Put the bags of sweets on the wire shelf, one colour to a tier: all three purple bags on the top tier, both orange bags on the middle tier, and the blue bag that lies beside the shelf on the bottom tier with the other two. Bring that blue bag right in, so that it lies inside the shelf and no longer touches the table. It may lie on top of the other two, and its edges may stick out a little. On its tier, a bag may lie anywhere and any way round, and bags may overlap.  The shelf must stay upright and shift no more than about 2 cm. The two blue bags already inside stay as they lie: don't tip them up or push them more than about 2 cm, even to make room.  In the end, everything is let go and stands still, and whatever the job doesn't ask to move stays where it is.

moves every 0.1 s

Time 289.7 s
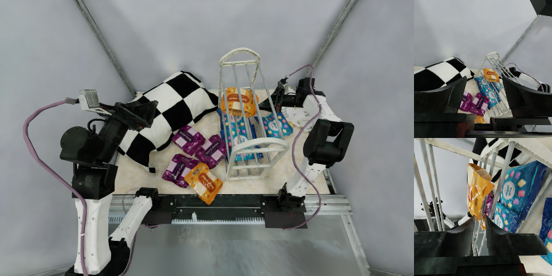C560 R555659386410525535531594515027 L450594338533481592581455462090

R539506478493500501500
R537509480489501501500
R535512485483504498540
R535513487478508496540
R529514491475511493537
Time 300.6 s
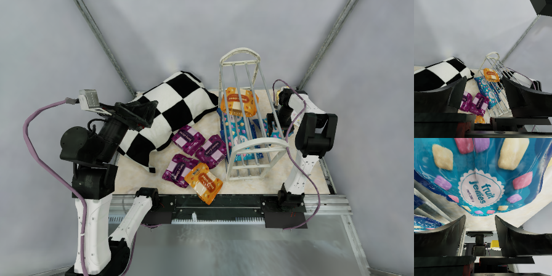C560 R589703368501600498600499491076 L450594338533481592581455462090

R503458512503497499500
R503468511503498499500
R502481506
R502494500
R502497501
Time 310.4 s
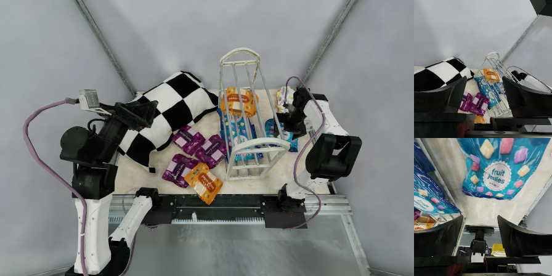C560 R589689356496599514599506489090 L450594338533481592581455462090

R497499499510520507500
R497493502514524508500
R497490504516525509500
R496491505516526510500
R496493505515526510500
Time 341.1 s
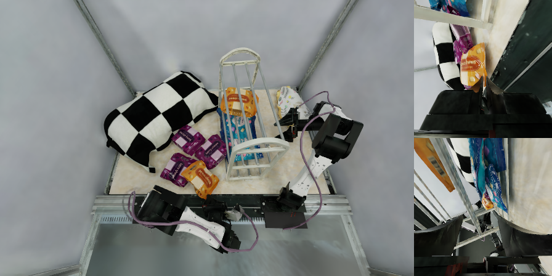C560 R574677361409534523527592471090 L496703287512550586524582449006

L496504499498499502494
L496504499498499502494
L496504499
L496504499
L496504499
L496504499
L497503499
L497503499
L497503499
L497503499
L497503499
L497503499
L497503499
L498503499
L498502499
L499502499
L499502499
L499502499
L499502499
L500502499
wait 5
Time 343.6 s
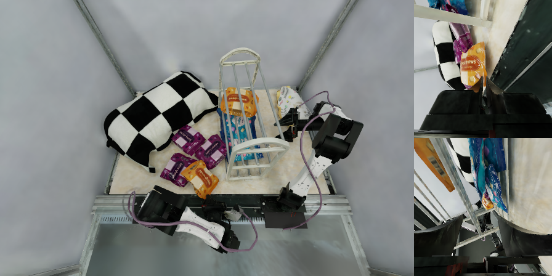C560 R574677361409534523527592471090 L495703287511550586522583448006

L493490500500498500494
L486478500501498501494
L480464500506499503494
L477450500510500504494
L487435499513507503494
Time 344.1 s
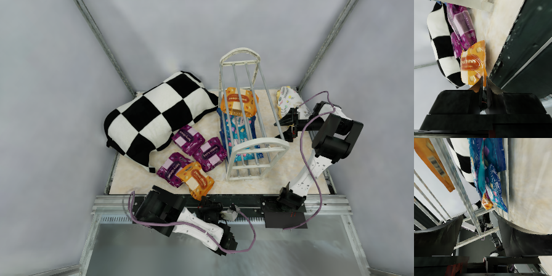C560 R574677361409534523527592471090 L489702285503554584520582446006

L501421501516515500494
L511424507517517498494
L516424507514519489494
L517427506511519484495
L519425503508517479496
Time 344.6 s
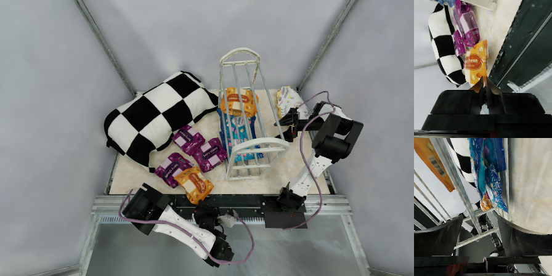C560 R574677361409534523527592471090 L488691279511559580523577440005

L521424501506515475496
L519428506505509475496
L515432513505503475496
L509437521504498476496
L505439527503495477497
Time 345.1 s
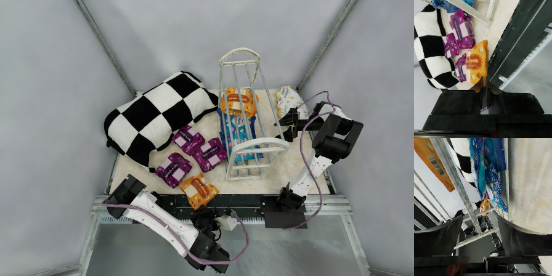C560 R574677361409534523527592471090 L491682273523567570538560430004

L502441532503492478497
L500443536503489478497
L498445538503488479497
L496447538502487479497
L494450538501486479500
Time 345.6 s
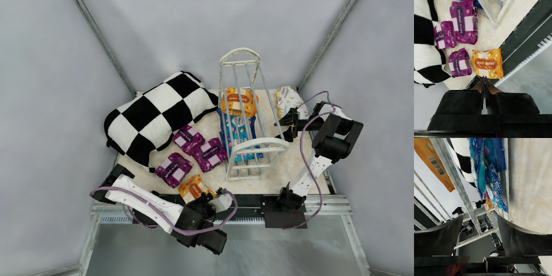C560 R574677361409534523527592471090 L488672279522575562561539431000

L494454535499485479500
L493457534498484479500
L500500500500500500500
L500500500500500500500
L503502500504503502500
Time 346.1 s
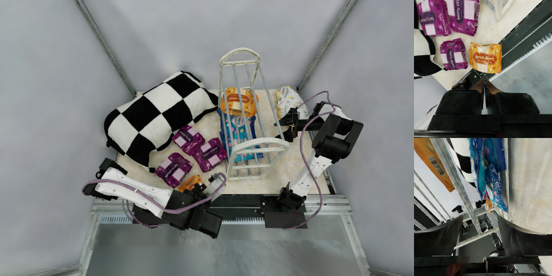C560 R574677361409534523527592471090 L485671278518584551570526433000

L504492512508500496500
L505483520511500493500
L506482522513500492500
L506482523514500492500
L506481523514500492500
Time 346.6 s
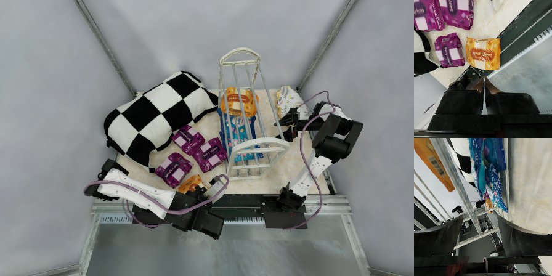C560 R574677361409534523527592471090 L485672276515587547569525432000

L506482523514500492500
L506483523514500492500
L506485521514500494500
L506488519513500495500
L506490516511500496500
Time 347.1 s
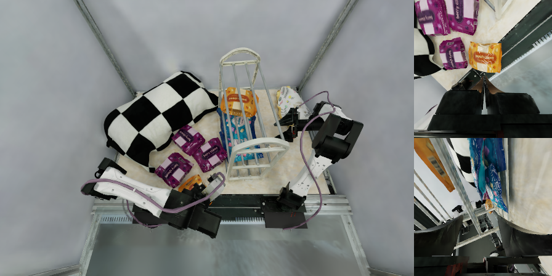C560 R574677361409534523527592471090 L485670279519584551570525433000

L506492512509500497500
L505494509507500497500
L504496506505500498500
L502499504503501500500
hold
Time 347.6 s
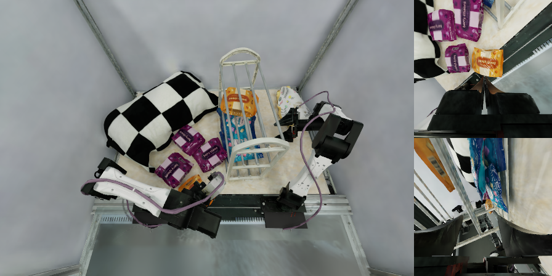C560 R574677361409534523527592471090 L486667282522579558571528435000

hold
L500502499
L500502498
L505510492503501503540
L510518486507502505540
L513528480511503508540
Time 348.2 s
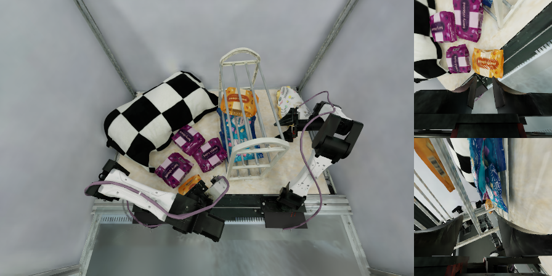C560 R574677361409534523527592471090 L488670280519577561568534435039

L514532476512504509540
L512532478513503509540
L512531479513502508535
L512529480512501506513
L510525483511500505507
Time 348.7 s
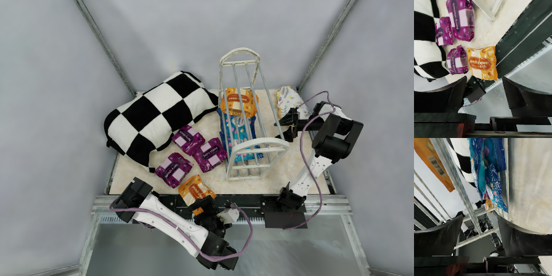C560 R574677361409534523527592471090 L493685271512569572556555438089

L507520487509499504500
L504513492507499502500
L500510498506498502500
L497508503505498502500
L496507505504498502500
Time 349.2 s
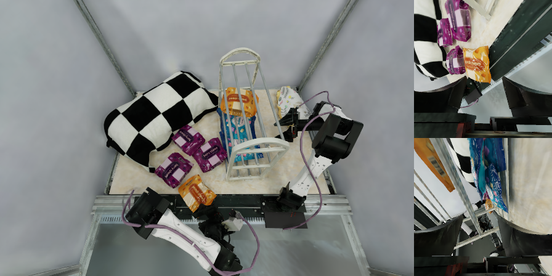C560 R574677361409534523527592471090 L495691269510564576554561442089

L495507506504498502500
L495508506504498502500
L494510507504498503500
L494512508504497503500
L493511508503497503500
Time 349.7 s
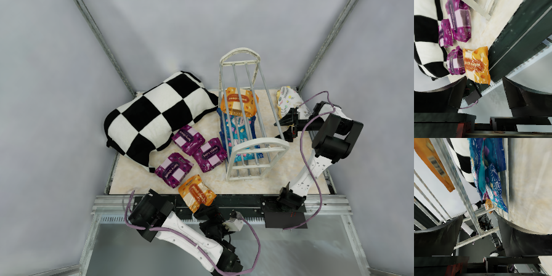C560 R574677361409534523527592471090 L496693269509562578553563444089

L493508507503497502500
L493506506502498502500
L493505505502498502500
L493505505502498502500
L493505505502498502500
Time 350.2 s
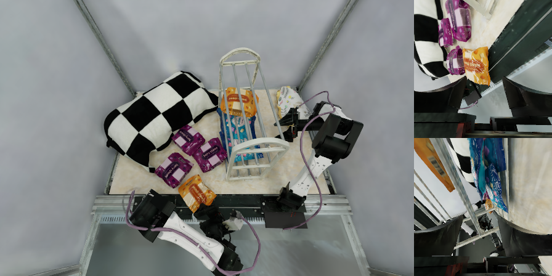C560 R574677361409534523527592471090 L495694270508562578553564444089

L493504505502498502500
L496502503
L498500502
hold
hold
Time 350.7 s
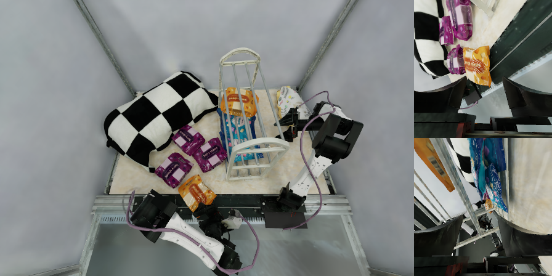C560 R574677361409534523527592471090 L494695271506561579554565446089

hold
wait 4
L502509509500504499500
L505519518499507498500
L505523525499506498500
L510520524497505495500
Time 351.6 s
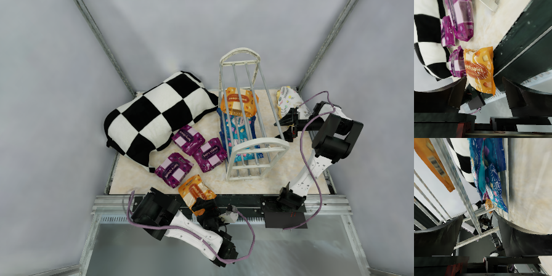C560 R574677361409534523527592471090 L491701278504558581549570448089

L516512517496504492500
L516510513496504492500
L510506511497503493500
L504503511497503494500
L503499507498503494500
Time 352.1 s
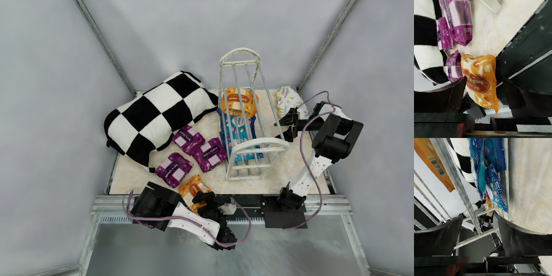C560 R574677361409534523527592471090 L490706285505559581549569447089

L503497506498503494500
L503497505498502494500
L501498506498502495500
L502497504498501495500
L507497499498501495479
